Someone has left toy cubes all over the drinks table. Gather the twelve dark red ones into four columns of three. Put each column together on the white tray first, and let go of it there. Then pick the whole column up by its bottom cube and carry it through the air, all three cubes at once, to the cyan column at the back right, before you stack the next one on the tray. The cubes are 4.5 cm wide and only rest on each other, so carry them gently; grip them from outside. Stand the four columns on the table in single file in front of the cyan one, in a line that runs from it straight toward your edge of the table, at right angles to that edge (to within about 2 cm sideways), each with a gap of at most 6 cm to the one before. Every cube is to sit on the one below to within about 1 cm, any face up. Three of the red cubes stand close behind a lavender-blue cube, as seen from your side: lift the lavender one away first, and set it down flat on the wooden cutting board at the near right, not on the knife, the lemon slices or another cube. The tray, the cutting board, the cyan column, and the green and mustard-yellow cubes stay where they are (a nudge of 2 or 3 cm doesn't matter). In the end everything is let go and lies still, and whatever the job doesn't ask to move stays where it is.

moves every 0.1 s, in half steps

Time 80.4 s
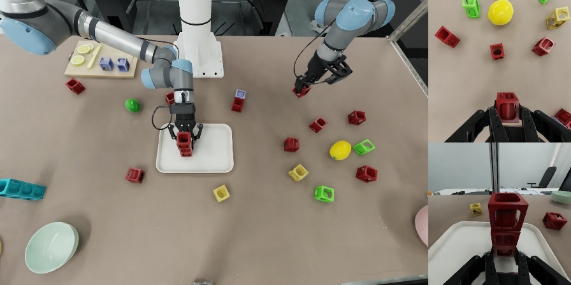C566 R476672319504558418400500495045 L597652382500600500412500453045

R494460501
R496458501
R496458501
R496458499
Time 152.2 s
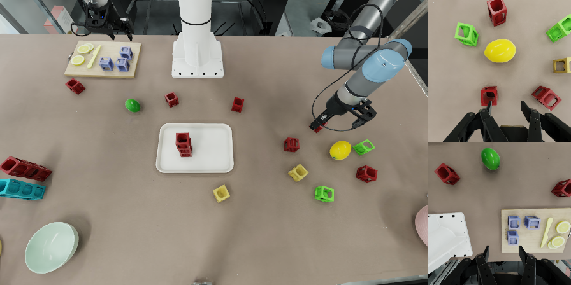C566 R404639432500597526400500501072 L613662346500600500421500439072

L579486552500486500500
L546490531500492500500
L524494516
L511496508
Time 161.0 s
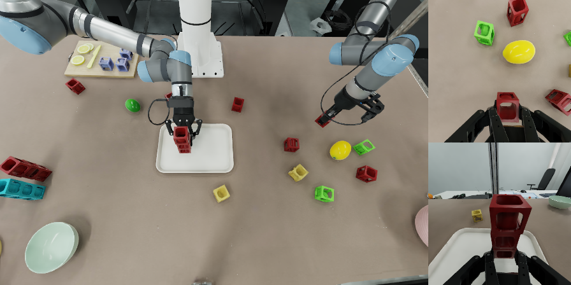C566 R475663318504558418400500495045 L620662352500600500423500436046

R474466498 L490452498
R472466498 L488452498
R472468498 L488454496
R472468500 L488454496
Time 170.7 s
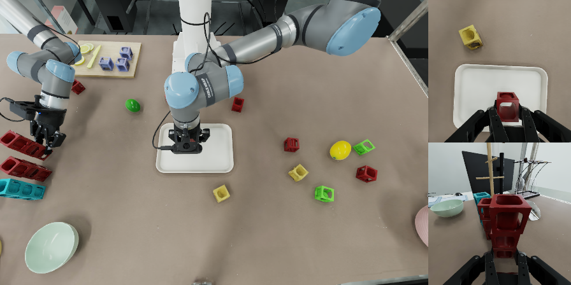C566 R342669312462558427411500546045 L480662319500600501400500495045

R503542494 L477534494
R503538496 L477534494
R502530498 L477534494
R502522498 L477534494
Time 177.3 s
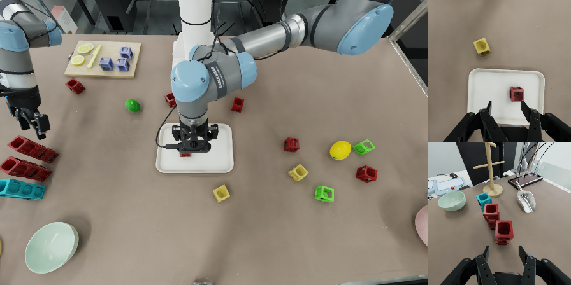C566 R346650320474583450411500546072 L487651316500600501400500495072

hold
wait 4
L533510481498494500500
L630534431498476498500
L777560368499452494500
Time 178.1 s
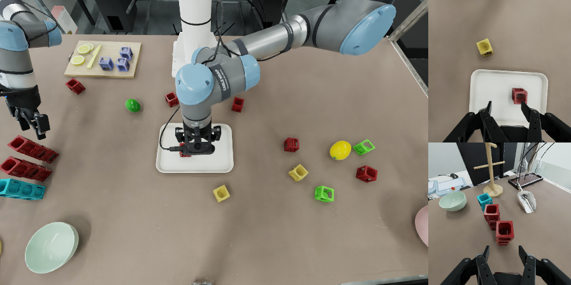C566 R347650320474583450411500546072 L492652314501600501400501492072

L759554378499454494500
L711542405499464496500
L817546384499446496500
L756534413499458496500
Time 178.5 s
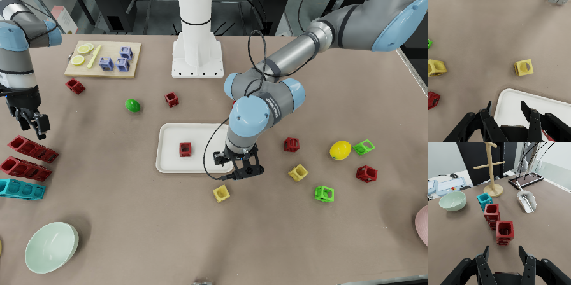C566 R347650320474583450411500546072 L523658299503600501404503473072

L708526433500464498500
L840526420498444498500
L778520441500454498500
L728514454498462498500
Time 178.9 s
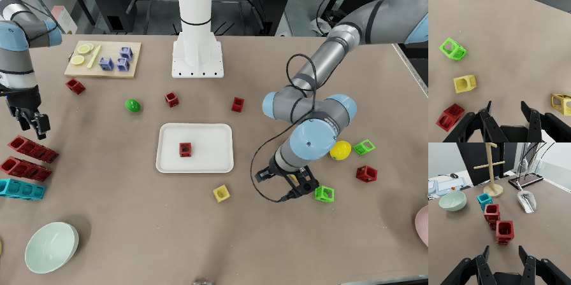C566 R347650320474583450411500546072 L557662290504600501411504455072

L854510459498440500500
L785506475498452500500
L731504483498460500500
L835496504498444502500
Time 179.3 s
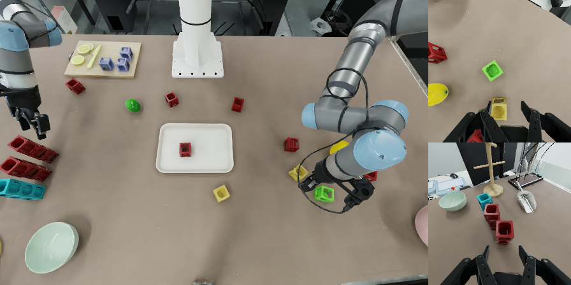C566 R347650320474583450411500546072 L591663286504600501421504438072

L764496510498454502500
L713496510498464502500
L782490537497450504500
L719492533497462504500
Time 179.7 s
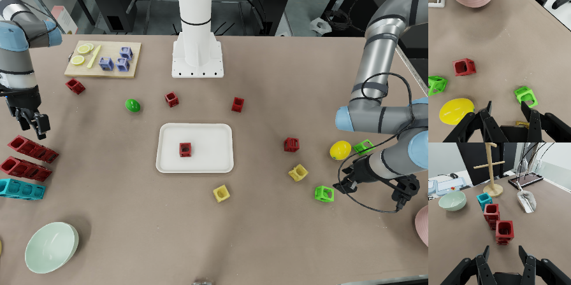C566 R347650320474583450411500546072 L622662287503600501434502425072

L770486557497450506500
L705490547497462506500
L683490550499466504500
L622494537499476504500
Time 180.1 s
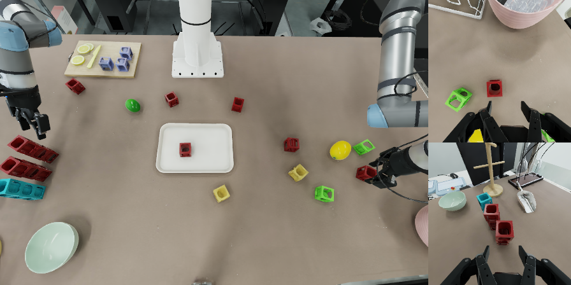C566 R347650320474583450411500546072 L649661293501600500448501415072

L577496524500486502500
L542498515500492502500
L521498507
L510500503
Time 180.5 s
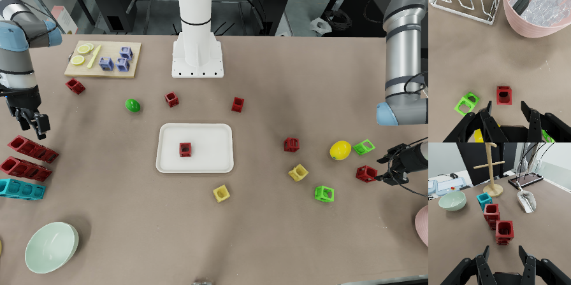C566 R347650320474583450411500546072 L656660295500600500451500413072

L504500501
hold
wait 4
L498510500
L498520500
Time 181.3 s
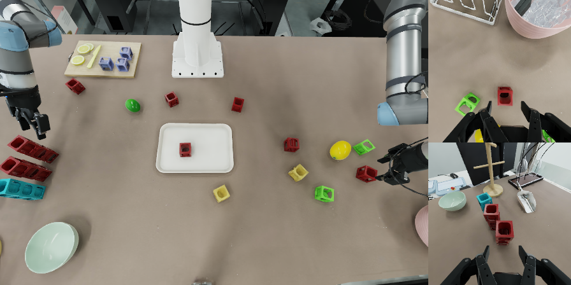C566 R347650320474583450411500546072 L657661295500600500452500412072

L498530500
L496538501
L498542502
L498544502
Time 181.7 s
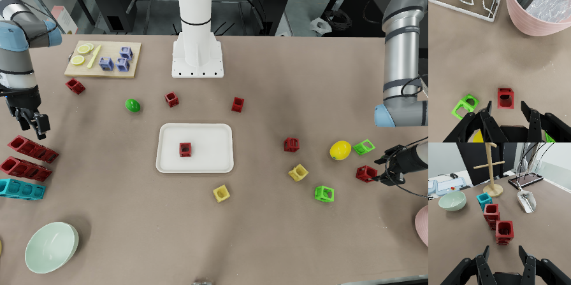C566 R347650320474583450411500546072 L657665295500600500452500412072

L498546502
L498546502
L498546500
L498546500
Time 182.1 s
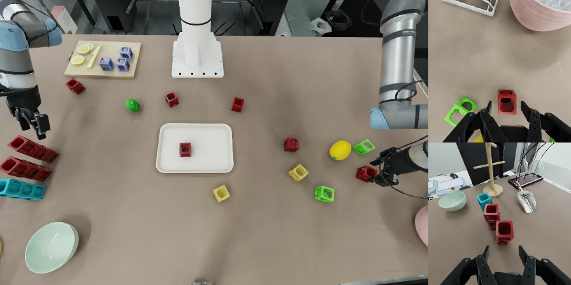C566 R347650320474583450411500546072 L657670296500600500452500412072

L496542499500500500488
L496538499500500500488
L496524499500500500488
L496514499
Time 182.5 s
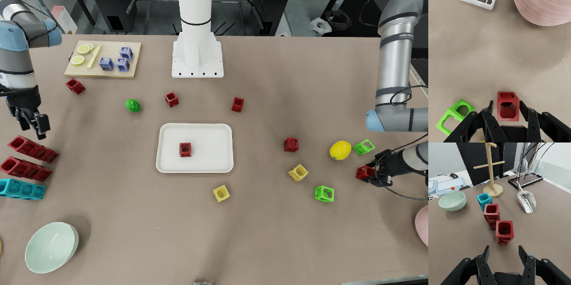C566 R347650320474583450411500546072 L657674296499600500452500412063

L498506500500502498460
L498502500500502498460
L498502500500502498460
L496500499500502500460
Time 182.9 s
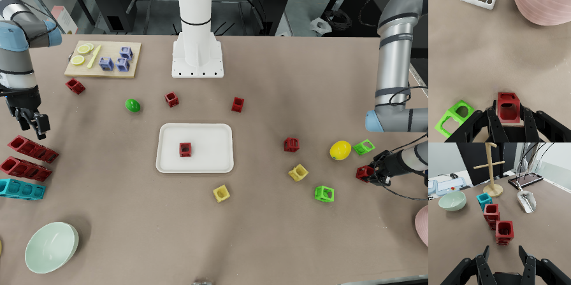C566 R347650320474583450411500546072 L657675296500600500452500412048

L496500499500502500460
L496500499500500500460
L496500499500500500460
L496500499500500500460
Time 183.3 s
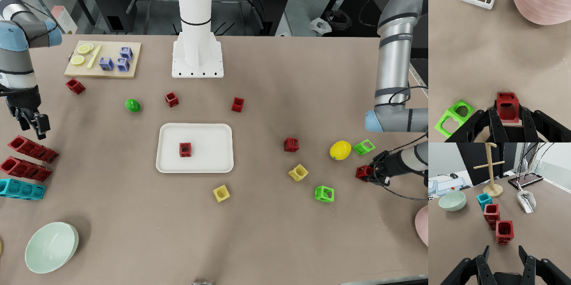C566 R347650320474583450411500546072 L656675296500600500452500412046

hold
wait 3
L502490500
L502478500
L502468500
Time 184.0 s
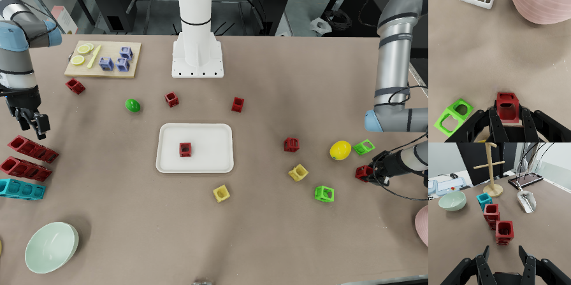C566 R347650320474583450411500546072 L656674295500600500452500412046

L506460503
L506456503
L506454503
L504452501
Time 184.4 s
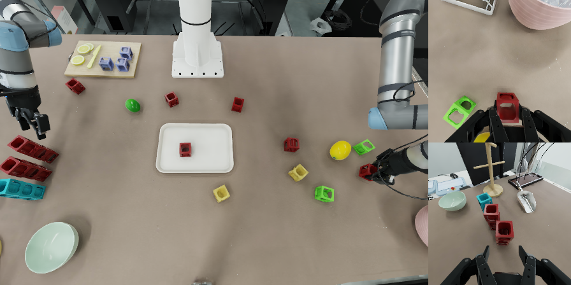C566 R347650320474583450411500546072 L656669295500600500452500412046

L504452501
L504452501
L506452501
L506452501
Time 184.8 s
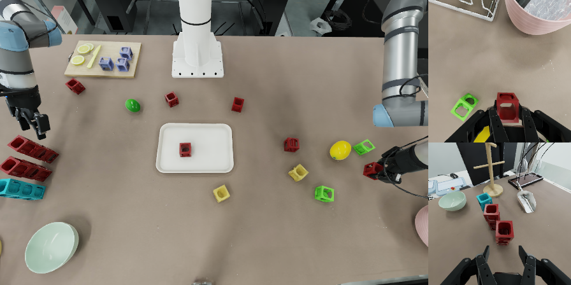C566 R347650320474583450411500546072 L656663295500600500452500412046

L506452503
L506452503
L506452503
L504452501
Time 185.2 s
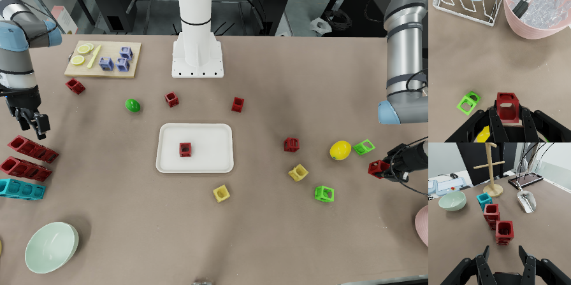C566 R347650320474583450411500546072 L656658295500600500452500412046

L504452501
L504452501
L506452501
L506464503
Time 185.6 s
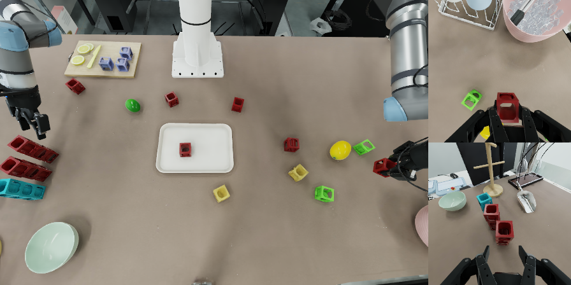C566 R347650320474583450411500546072 L656652295500600500452500412046

L506476503
L506486503
L504492501
L504496501
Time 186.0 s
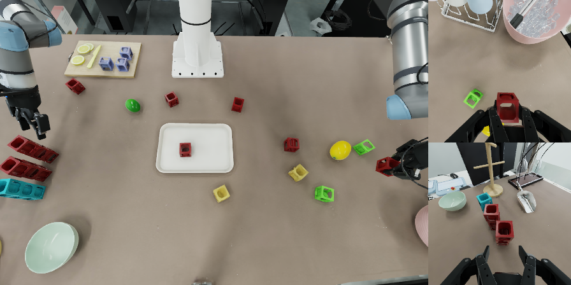C566 R347650320474583450411500546072 L656650295500600500452500412046

L504498501
hold
hold
hold
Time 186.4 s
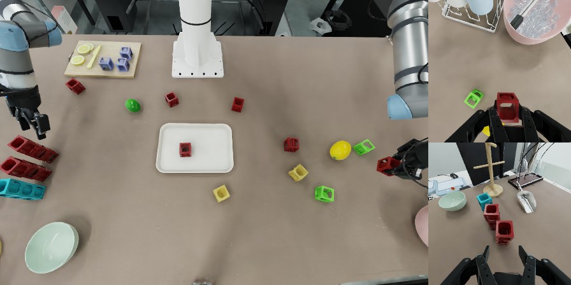C566 R347650320474583450411500546072 L656650296500600500452500412046

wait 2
R503510521503500496500
R505536576512500488500
R508568659526502476500
R507586748544504466500
R503572719539504470500
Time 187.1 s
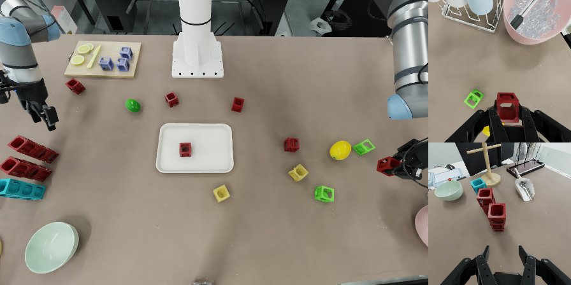C566 R348657335481589458412504547072 L656650296500600500452500412046

R496562768550506467500
R495538704538506475500
R487524745549508473500
R478502764555510474500
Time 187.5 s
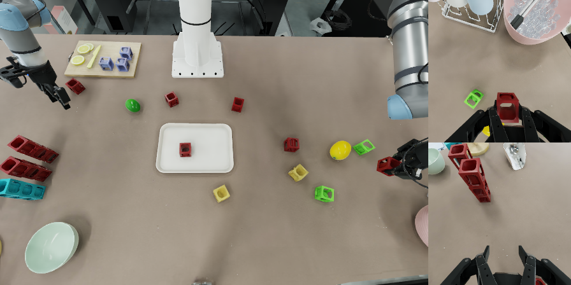C566 R347663364492597475413505550072 L656650296500600500452500412046

R480494713545508481500
R477480707547510485500
R479474663538508490500
R485478615528506492500
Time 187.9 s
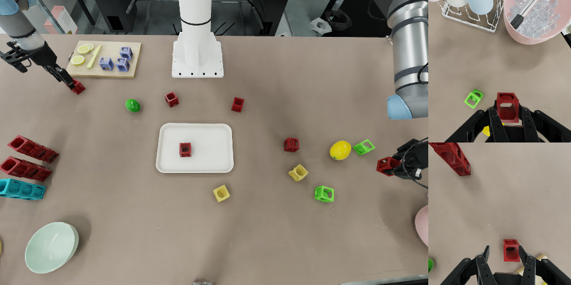C566 R345661389499600494416502554072 L656650296500600500452500412046

R489484573517504496500
R492490539509502497500
R495496519
R497498510
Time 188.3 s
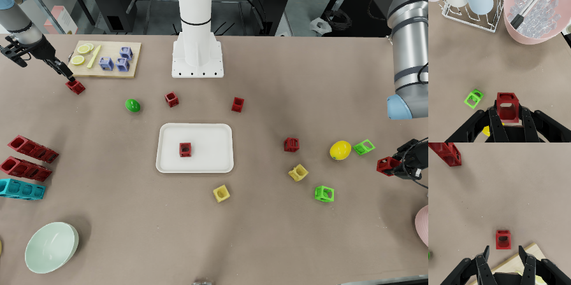C566 R344660395500600500416500555072 L656650296500600500452500412046

R499500504
hold
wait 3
L475502490500504500490
L404512467500518498490
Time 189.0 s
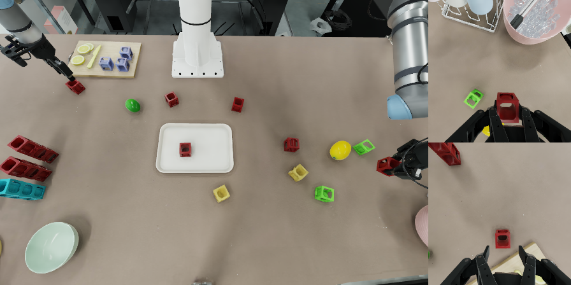C566 R344660396500600500416500555072 L655650295500600500451500413046

L293526440503538494490
L306524446503536494490
L196536438503554492490
L256528457503542494490
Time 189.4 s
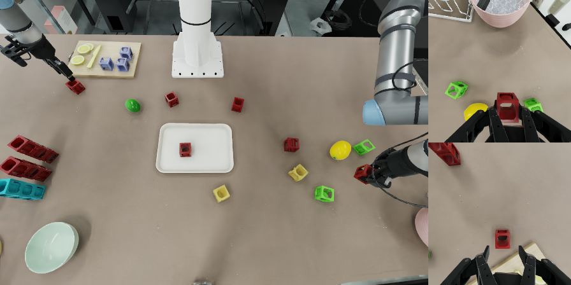C566 R343660396500600500416500555072 L631653288502600501438502421046

L139536465503560494490
L210528480503548496490
L279522491503536496490
L176522514502552498490
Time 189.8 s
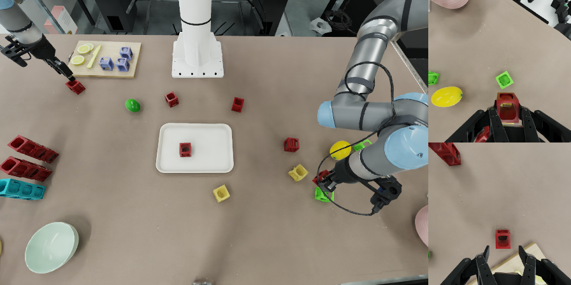C566 R344660396500600500416500555072 L595656285505600501424504436046

L243518516502540498490
L291514517502532500490
L179510550502550500490
L244506546502540500490
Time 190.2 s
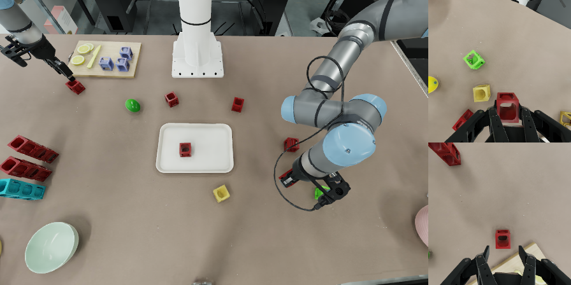C566 R344660396500600500416500555072 L564658287505600501414505450046

L291504541502532500490
L192494583502546502490
L256494572502536502490
L303494561502530502490
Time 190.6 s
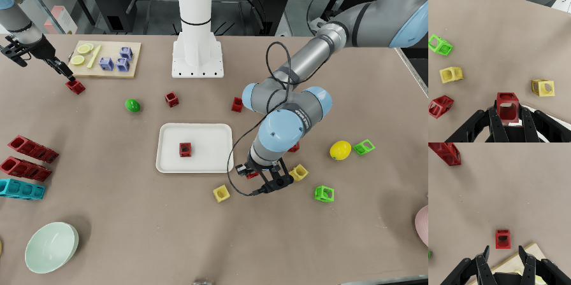C566 R344660396500600500416500555072 L532658294505600501407505465046

L225480604501542504490
L285482585501534504490
L211466628501544506490
L276470604501534506490
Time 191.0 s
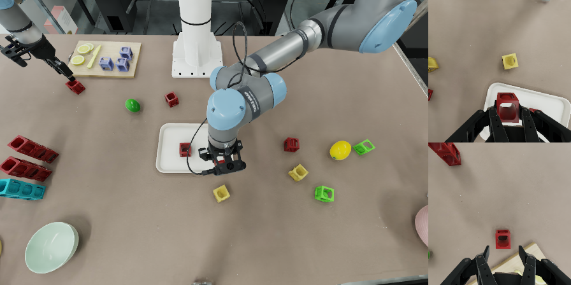C566 R344660396500600500416500555072 L503655305503600501402503480046

L261462621501536506490
L301464609501532506490
L354472583499524504490
L407480555500516502490
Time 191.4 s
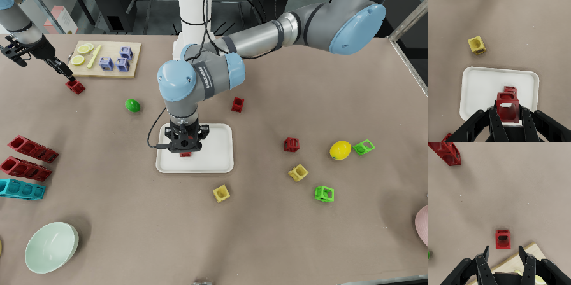C566 R344660396500600500416500555072 L478651318500600501400500493046

L451490531500508502490
L476496514
L489498508
L495500503
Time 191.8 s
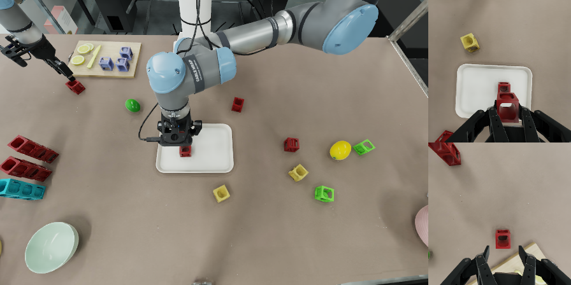C566 R344660396500600500416500555072 L474650320500600501400500495046

hold
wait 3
R500510500 L501510496
R500522500 L501520492
R500532498 L502528490
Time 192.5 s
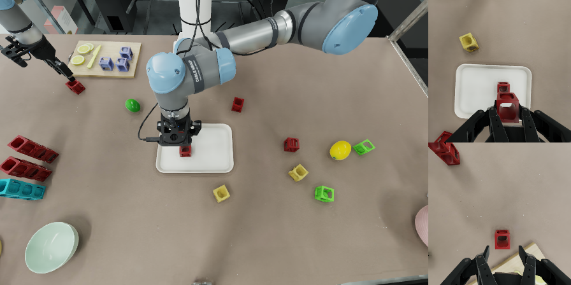C566 R343661396500600500416500555072 L474651320499600500400500495046

R503540496 L502536488
R505544497 L502538488
R505544497 L502540486
R505546497 L502540486
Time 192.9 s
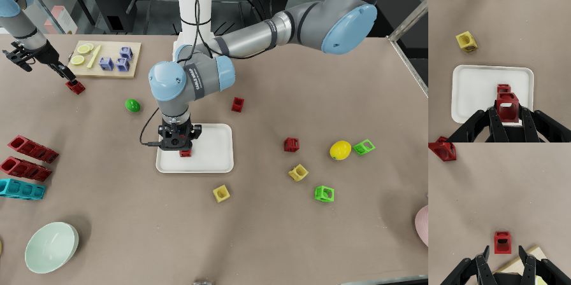C566 R343666396500600500416500555072 L474655319499600501400499495046

R505546497 L502540486
R505546497 L502538490
R505546497 L503536494
R504542499500498500488 L503528496
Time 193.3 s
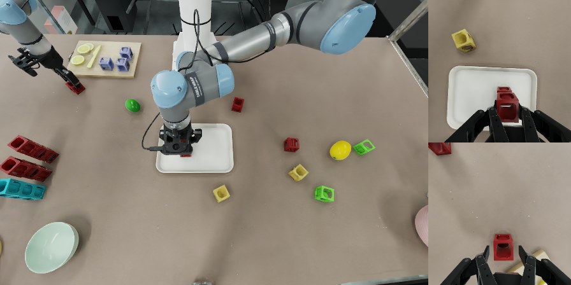C566 R343671395500600500416500555072 L474659318499600501400499495046

R504538499500498500488 L502524498
R504526499500498500488 L502516498
R504514499 L502512500
R504506499500500500460 L500508500500502498516
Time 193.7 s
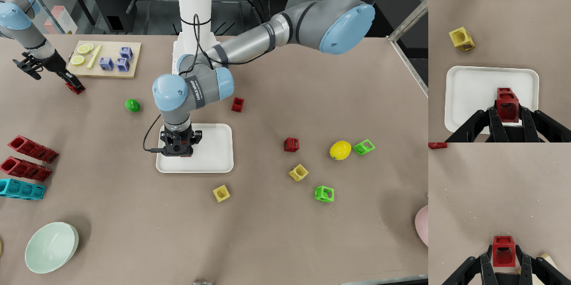C566 R343675395500600500416500554059 L474662317499600501400499495046

R504502499500500498460 L500506500500502498516
R502500498500500498460 L500504500500502498516
R502500498500500500460 L502502500500500500516
R502500498500500500460 L502502500500500500516
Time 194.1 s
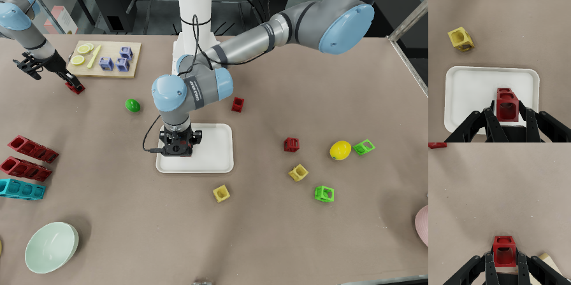C566 R343675395500600500416500554045 L474662317500600501400500496060

R502500498500500500460
R502500498500500500460
R502500498500500500460
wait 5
R502490500 L500492500
R502478500 L500486500
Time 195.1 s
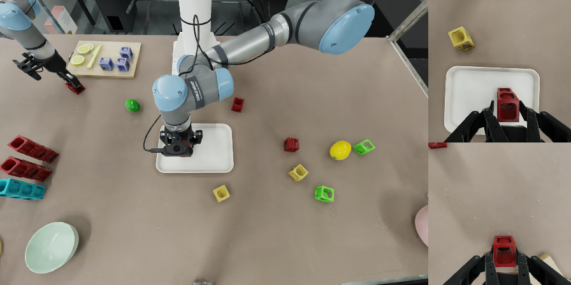C566 R344675395500600500416500554045 L474662318500600501400500496061

R502466500 L500480500
R498456502 L500476498
R498452502 L503472496500500498511
R498450502 L503470496500500498511
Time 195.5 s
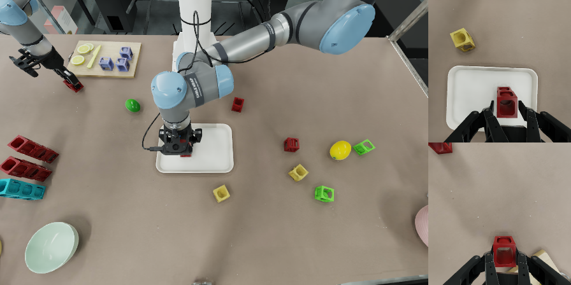C566 R344670395500600500416500554045 L474660318500600501400500496061

R498450502 L503470496500500500511
R498450502 L501468496500500500511
R502452498 L499468496500500500505
R507456495 L501468496
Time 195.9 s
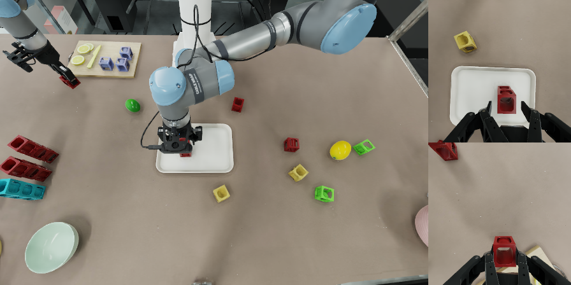C566 R344664395500600500416500554045 L474656318500600501400500496072

R516460490 L501468496
R520464487 L498468498
R526466486 L500468498
R529468482 L500468500
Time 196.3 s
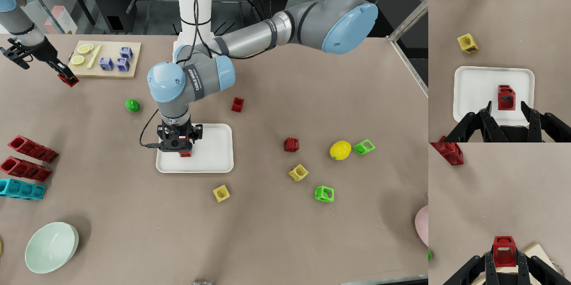C566 R346660394500600500416500554045 L474653318500600501400500496072

R533468481 L504468503
R535468481 L506470503
R535468481 L509472505
R535470481 L513476506
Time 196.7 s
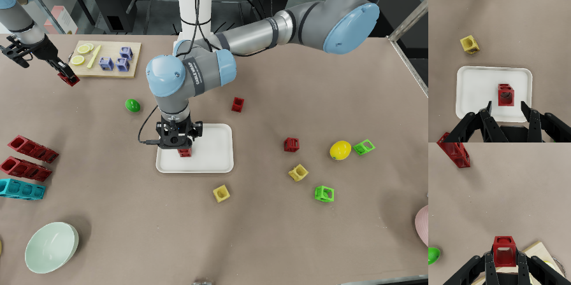C566 R350656392500600500416500554045 L474650319500600501400500496072

R528476486 L511480506
R526478486 L511482506
R524480487 L509482505
R522480487 L510484503
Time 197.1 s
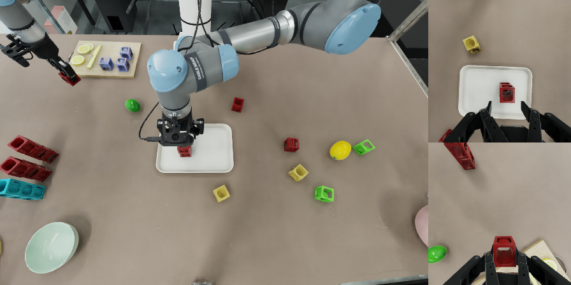C566 R353654390500600500416500554045 L476648320500600501400500496072

R522480489 L510484503
R522482489 L510484503
R522482489 L510486503
R520484491 L508486503
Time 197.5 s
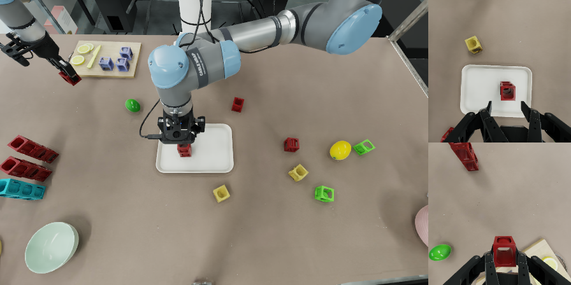C566 R355652388500600500416500554045 L476646321500600501400500496072

R518484491 L508488503
R515486492 L508488501
R515486492 L508490501
R513488494 L506490501
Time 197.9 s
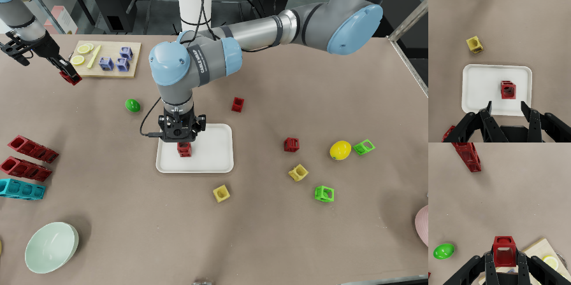C566 R357650387500600500416500554045 L477645321500600501400500496072

R513490494 L506492501
R513490496 L506492501
R511492496 L506492499
R509492495 L504494499
